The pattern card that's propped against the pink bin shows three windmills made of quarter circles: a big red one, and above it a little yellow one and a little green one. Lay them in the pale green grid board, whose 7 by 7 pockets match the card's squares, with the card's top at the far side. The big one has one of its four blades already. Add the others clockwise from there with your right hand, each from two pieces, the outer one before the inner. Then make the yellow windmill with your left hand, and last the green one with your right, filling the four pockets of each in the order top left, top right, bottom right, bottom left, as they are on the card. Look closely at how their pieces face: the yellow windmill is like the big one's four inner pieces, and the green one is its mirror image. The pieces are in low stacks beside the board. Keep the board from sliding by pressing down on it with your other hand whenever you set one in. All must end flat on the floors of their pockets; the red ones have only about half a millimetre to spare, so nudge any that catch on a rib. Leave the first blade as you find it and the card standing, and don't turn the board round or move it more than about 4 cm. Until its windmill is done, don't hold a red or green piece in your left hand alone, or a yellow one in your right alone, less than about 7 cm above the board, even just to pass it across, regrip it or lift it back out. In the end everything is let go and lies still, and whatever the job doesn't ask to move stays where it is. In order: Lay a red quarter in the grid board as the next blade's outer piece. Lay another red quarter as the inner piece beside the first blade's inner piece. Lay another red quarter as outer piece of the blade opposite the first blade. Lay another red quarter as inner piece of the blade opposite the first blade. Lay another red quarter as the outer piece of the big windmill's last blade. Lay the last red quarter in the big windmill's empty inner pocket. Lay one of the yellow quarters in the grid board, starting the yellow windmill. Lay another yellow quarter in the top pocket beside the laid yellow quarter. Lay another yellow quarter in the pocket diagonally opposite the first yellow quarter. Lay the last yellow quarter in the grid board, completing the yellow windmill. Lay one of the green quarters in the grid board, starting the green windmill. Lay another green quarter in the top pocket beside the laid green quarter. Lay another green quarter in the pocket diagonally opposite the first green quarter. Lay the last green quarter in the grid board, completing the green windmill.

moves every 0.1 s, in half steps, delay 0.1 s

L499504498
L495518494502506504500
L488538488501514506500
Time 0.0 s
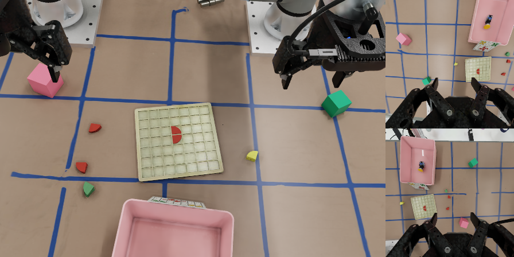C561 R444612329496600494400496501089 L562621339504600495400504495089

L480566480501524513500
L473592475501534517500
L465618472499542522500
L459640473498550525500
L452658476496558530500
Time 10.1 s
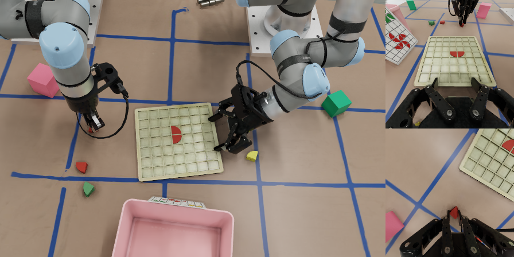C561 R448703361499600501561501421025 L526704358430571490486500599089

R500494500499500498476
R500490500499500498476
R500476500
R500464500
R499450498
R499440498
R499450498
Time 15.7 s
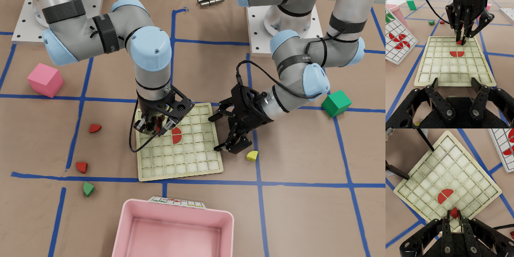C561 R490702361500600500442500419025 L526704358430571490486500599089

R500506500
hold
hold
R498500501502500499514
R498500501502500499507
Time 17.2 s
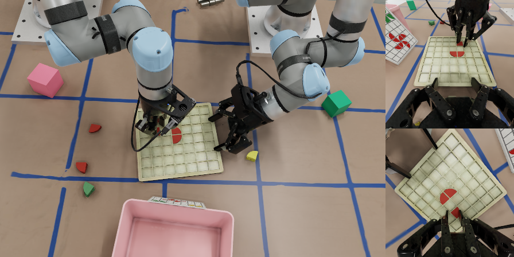C561 R491703362500600501443501418032 L526704358430571490486500599089

hold
R502494499500500500508
R500488500500500500508
R500476500500500500508
R500466500500500500508
R501450497
R501440497
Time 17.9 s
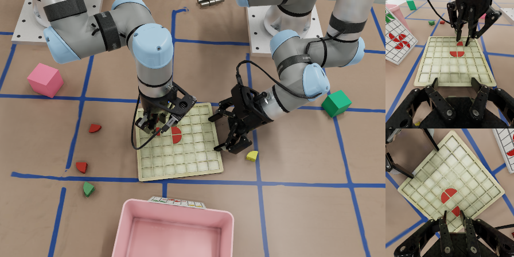C561 R491700363500600501443501418040 L526704358430571490486500599089

R501450497
R499464498
R499480498
R499490498
R499494498
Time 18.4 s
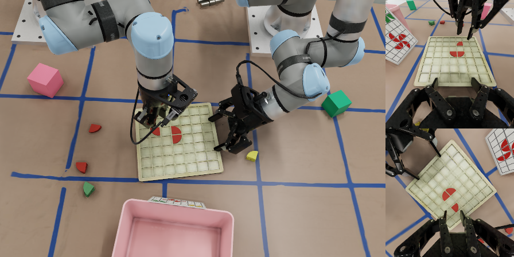C561 R491694362500600501443501418040 L526704358430571490486500599089

hold
hold
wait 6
R495502498500494500500
R486504498500488500500
R476506496500480500500
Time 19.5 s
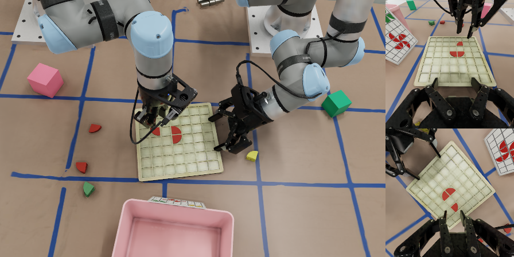C561 R491694362500600500444501417040 L526704358430571490486500599089

R464508494501472502500
R455508492500464500500
R446510492500458500500
R437510491500452500500
R430512490500446500500
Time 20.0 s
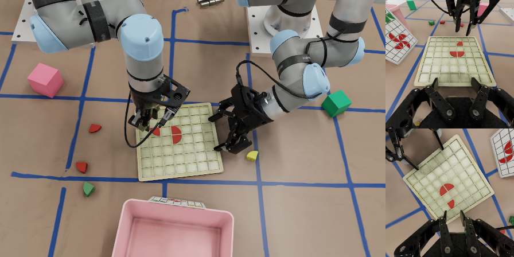C561 R485695361500600501459501409040 L526704358430571490486500599089

R426512492500440500500
R422514492500436500500
R419514495500432500500
R415514497500430500500
R414514499500430500500
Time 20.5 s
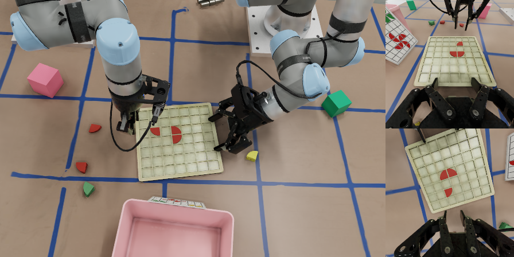C561 R473697359500600501490501400040 L526704358430571490486500599089

R415514501500430500500
R418514504500430500500
R421514505500432500500
R425514508500434500500
R429514508500438500500
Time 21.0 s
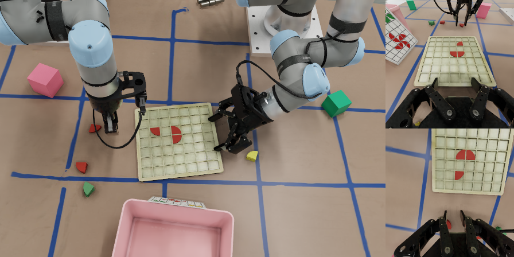C561 R460699359500600500527500404040 L526704358430571490486500599089

R434512510500442500500
R441510511500448500500
R448510511500454500500
R457508511500460500500
R467506509500468500500
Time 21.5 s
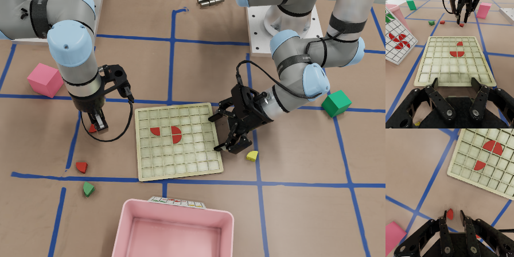C561 R451700360500600500552500415040 L526704358430571490486500599089

R476506506500476500500
R485504505500486500500
R491502504500492500500
R495502502
R499500503
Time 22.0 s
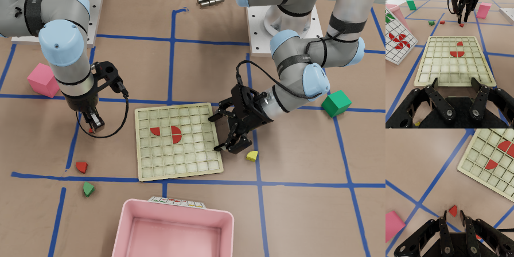C561 R448701361500600500560500420040 L526704358430571490486500599089

hold
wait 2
R500506500
R500516500500504500500
R500520500
R500520500
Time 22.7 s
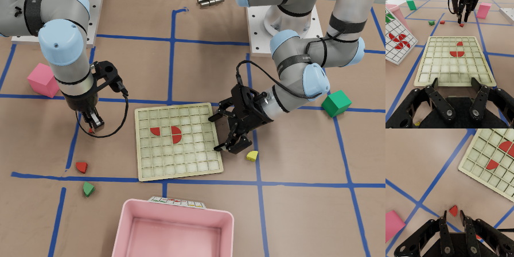C561 R448702361500600500560500420040 L526704358430571490486500599089

R500514500
R500510500
R500506500
R501504502
hold
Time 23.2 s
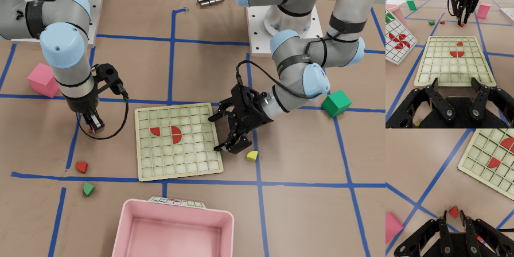C561 R448703361499600500559500419040 L526704358430571490486500599089

hold
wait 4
R500500500500502500461
R500500500500502500461
R499500498500502500461
hold
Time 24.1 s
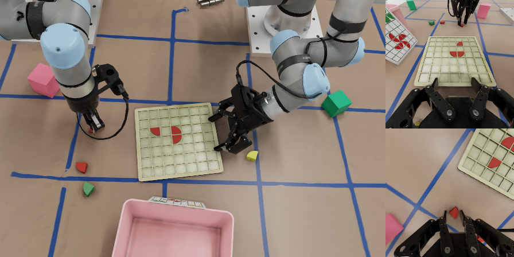C561 R448703361499600500559500419031 L526704358430571490486500599089

R499500498500500500470
R499500498500500500476
R499494498500500500476
R500490500500500500476
R500476500
R499464498
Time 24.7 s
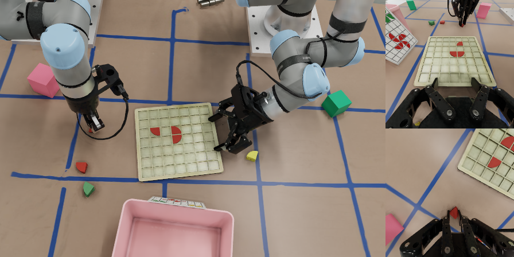C561 R448703362499600501559501419025 L526704358430571490486500599089

R499448498
R499438498
R499448498
R499462498
R499476498
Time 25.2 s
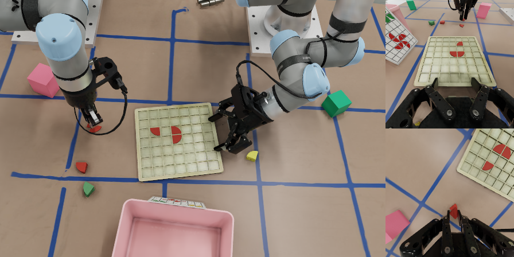C561 R448696362499600501559501419025 L526704358430571490486500599089

R499486498
R501492497
hold
hold
hold
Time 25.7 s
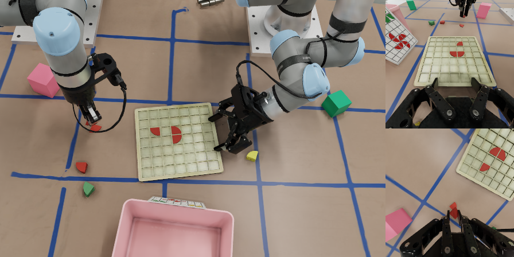C561 R448694361499600500559501419025 L526704358430571490486500599089

R500504500
R500504500
R500504500
R501504502
R499504503
hold
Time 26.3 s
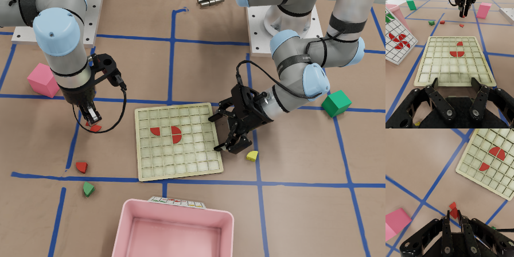C561 R448694361500600500559500419025 L526704358430571490486500599089

hold
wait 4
R525500493500494500490
R593508482500482500490
R683520476500464500490
R766534485500450500490
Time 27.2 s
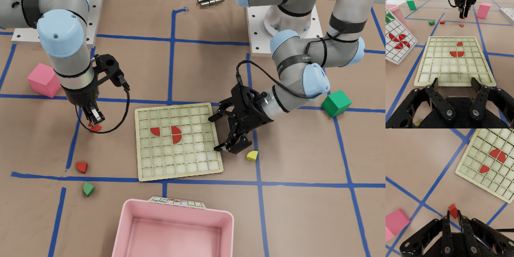C561 R454695360500600500562501422025 L526704358430571490486500599089

R731532492500456500490
R749540512500456500490
R710536523500464500490
R655528522500474500490
R602518517500484500490
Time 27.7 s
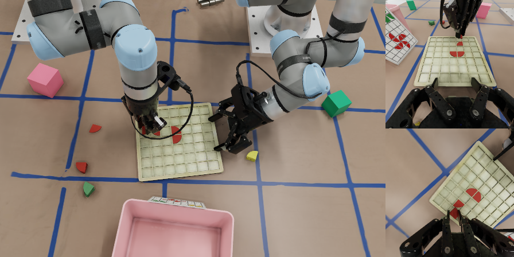C561 R489700360499600500578501438025 L526704358430571490486500599089

R555510510500490500490
R528504505
R514502502
R507500501
hold
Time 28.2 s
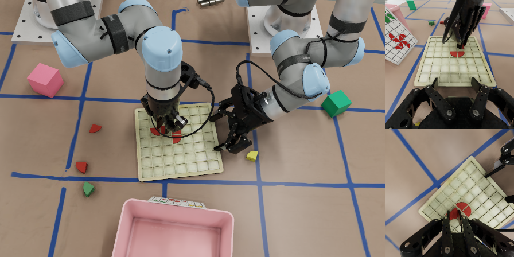C561 R496702362499600500581501441025 L526704358430571490486500599089

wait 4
R497506499
R497510499500504500490
R497510499
R498508501
R498506501
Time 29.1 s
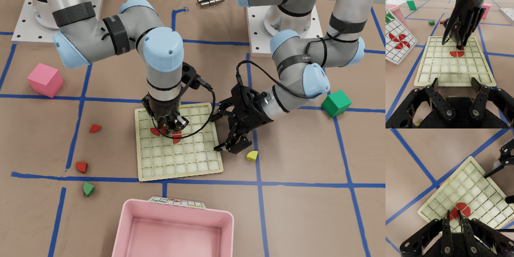C561 R496702361499600500580501440025 L526704358430571490486500599089

R498504501
R498502501500500500514
R500502500500500500507
R500502500500500500507
R500502500500500500507
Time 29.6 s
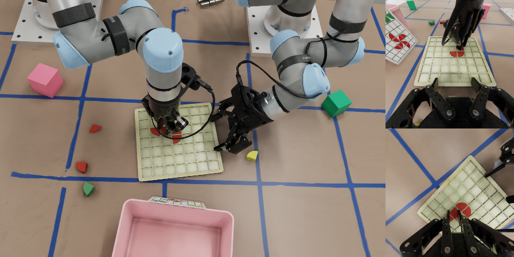C561 R496703361499600500580501440025 L526704358430571490486500599089

R494502505500500500507
R487502510
R487500510
R490498507
R494498505
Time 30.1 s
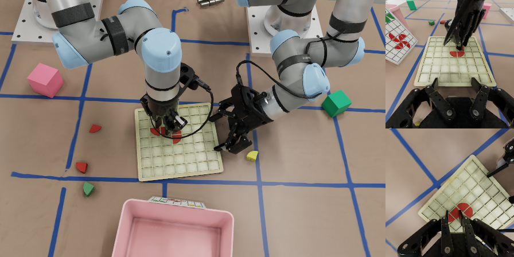C561 R495703362499600500580501440032 L526704358430571490486500599089

R497498503
hold
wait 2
R500492500500500500508
R500486500500500500508
R500474500500500500508
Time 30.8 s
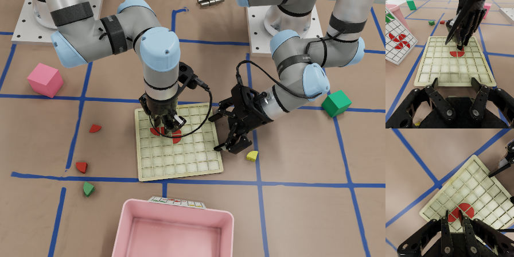C561 R494703363499600501580501440032 L526704358430571490486500599089

R500462500500500500508
R501446497
R501436497
R501446497
R501460497
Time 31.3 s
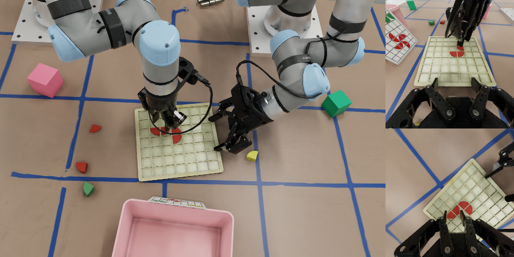C561 R494697363499600501580501440040 L526704358430571490486500599089

R501474497
R501484497
R502490499
R502496499
hold
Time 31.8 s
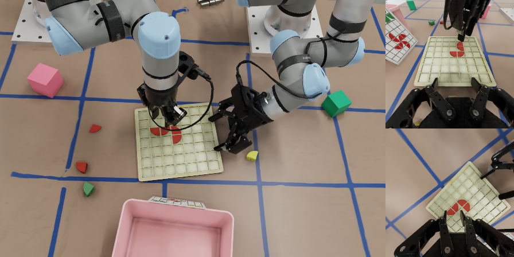C561 R494694363499600501580501440040 L526704358430571490486500599089

hold
hold
hold
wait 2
R498504501
hold
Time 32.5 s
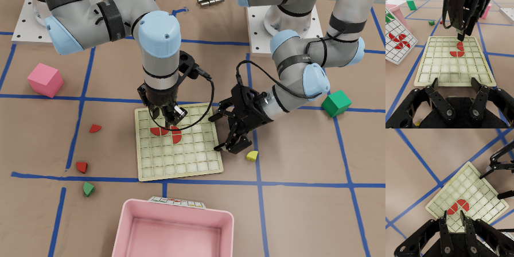C561 R495694363500600500580500440040 L526704358430571490486500599089

hold
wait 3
R497500497500502500500
R490500492500512500500
R477502479500526500500
R463504466500542500500
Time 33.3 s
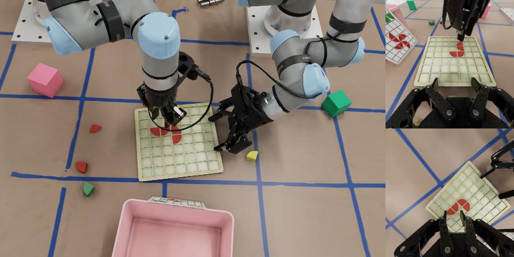C561 R494694362499600501578501438040 L526704358430571490486500599089

R448508453500560500500
R431510441500576500500
R418512432499592498500
R405512427499604498500
R393514423497612499500
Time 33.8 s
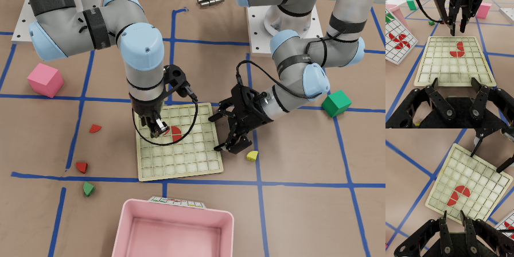C561 R484695354500600501551501414040 L526704358430571490486500599089

R384514423500620500500
R378516424500622500500
R375516427500624500500
R375514432500622500500
R377514437500618500500
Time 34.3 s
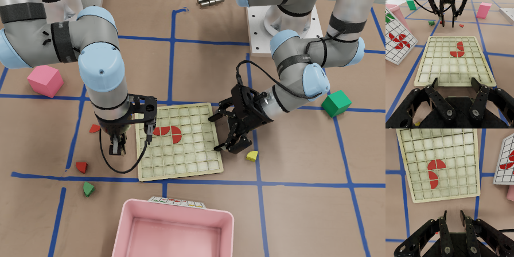C561 R466698343500600501490501400040 L526704358430571490486500599089

R383512446500610500500
R393512454500600500500
R407510461498586501500
R424508469498570501500
R444506479498550501500
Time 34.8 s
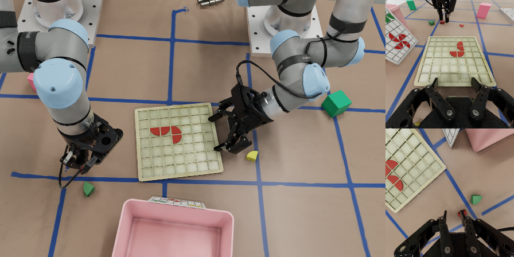C561 R450700336500600501441501419040 L526704358430571490486500599089

R465504485500532500500
R481502491500518500500
R491500495500510500500
R497500497
hold
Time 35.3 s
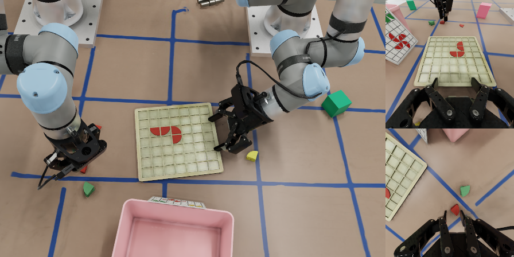C561 R445700334500600501431501428040 L526704358430571490486500599089

hold
hold
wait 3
R501504497
R501514493
R500518491
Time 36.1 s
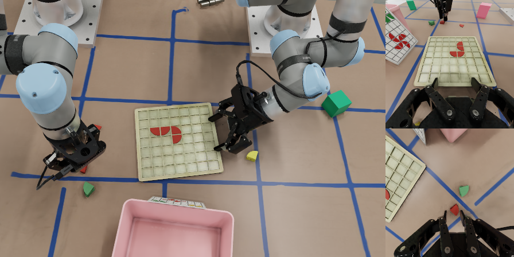C561 R445700334500600501430500429040 L526704358430571490486500599089

R500516491
R500512496
R501506497
hold
hold
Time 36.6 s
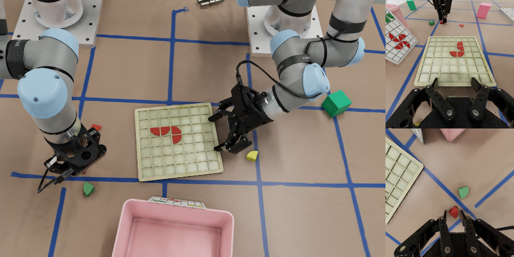C561 R445702333500600501430500429040 L526704358430571490486500599089

hold
R500502500
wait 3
R500500500500502500461
R500500500500502500461
R500500500500502500461
hold
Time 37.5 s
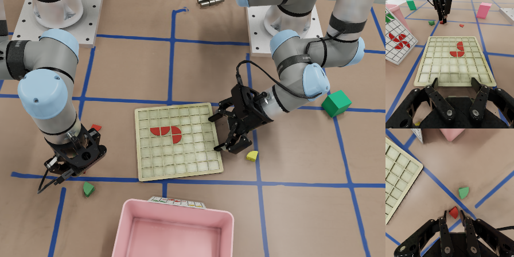C561 R445703333500600501430500429031 L526704358430571490486500599089

R500500500500500500470
R500500500500500500476
R500496500500500500476
R500490500500500500476
R500478500
R500464500
R500448500
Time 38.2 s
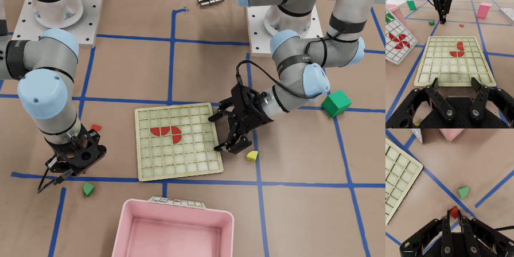C561 R445701333500600501430501429025 L526704358430571490486500599089

R500438500
R500448500
R500462500
R500476500
R500486500
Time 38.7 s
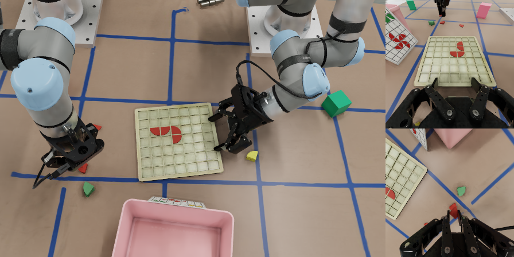C561 R445695333500600501429501429025 L526704358430571490486500599089

R500492500
hold
hold
hold
hold
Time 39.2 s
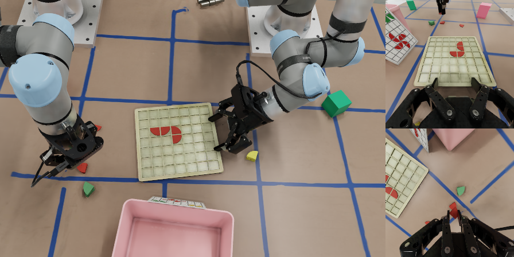C561 R445693333500600501430500429025 L526704358430571490486500599089

hold
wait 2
R500504500
R499504503
hold
hold
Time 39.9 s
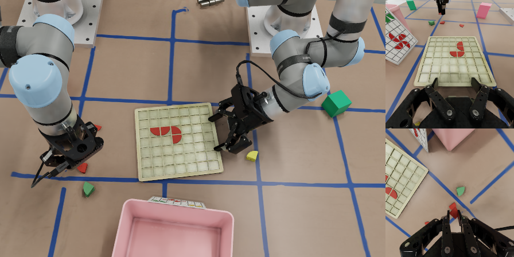C561 R445694333500600501430500429025 L526704358430571490486500599089

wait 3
R502498499
R507500501500504500490
R516500506500510500490
R527502512500518500490
R540504519500526500490
R549508526500532500490
R558508531500540500490
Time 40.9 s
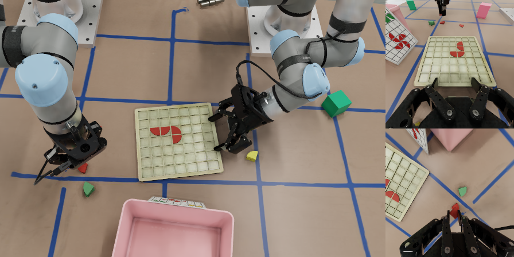C561 R449694334500600501424501435025 L526704358430571490486500599089

R566510538500546500490
R574510543500552500490
R580512550500556500490
R584512554500560500490
R588512559500564500490
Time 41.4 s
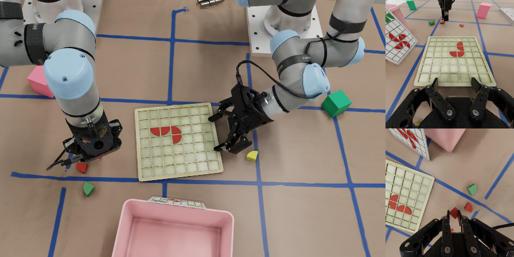C561 R459696341500600501410501457025 L526704358430571490486500599089

R591512564498566501490
R591512569498568501490
R591512571498570501490
R589512574498570501490
R587510575500570500490
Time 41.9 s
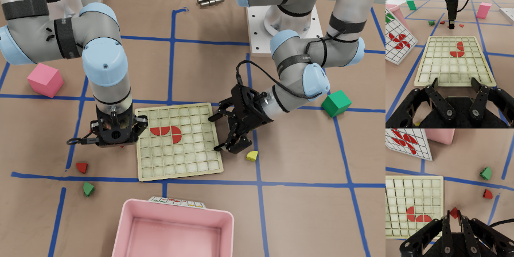C561 R473698351500600501400500491025 L526704358430571490486500599089

R583510576500570500490
R579510576500568500490
R576510575498566501490
R571510573498564501490
R565508570497560499490
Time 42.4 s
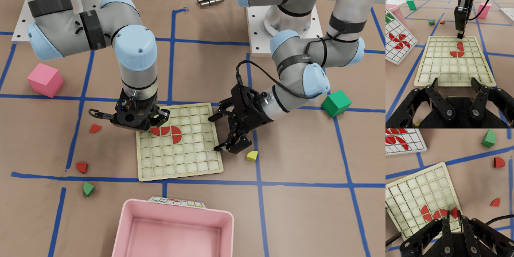C561 R485700362500600501404500526025 L526704358430571490486500599089

R557508567497556499490
R550506561497550499490
R544504553500544500490
R536504545500536500490
R529502535500528500490
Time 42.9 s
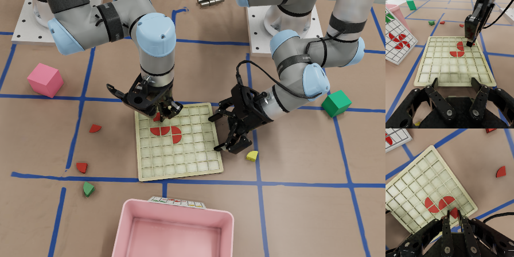C561 R493701372500600500414500551025 L526704358430571490486500599089

R521502526500520500490
R514500516500512500490
R509500509500508500490
R504500505
hold
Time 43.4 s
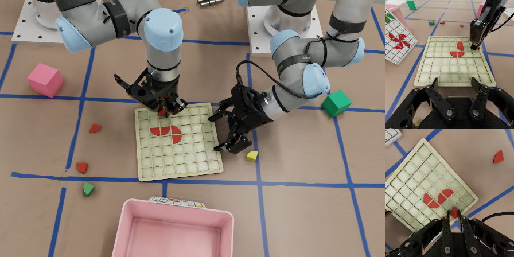C561 R495702375500600501419500558025 L526704358430571490486500599089

hold
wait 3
R500504500
R503508501498502501490
R503508501
R501508502
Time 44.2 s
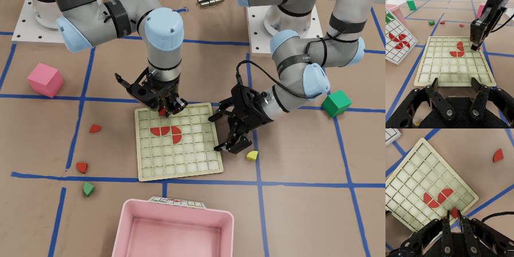C561 R495702375500600500419500559025 L526704358430571490486500599089

R500506500
hold
R500502500500500500514
R500502500500500500507
R500500500500500500507
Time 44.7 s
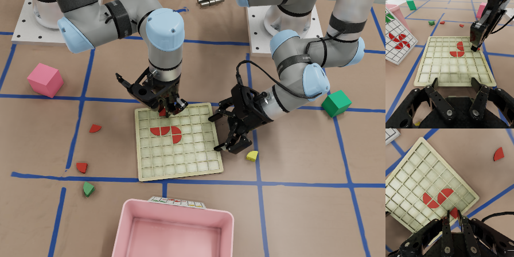C561 R495703375500600500420500560025 L526704358430571490486500599089

R500500500500500500507
R506500495500500500507
R513500490
R513500490
R511500491
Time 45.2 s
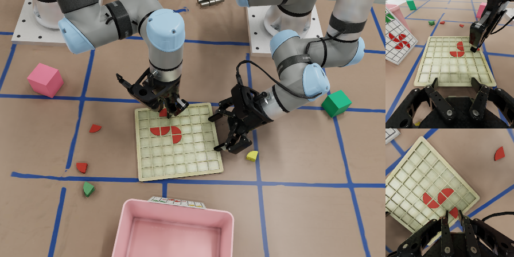C561 R496703375500600500420500560032 L526704358430571490486500599089

R506500495
R503500497
hold
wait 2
R501494497500500500508
R500488500500500500508
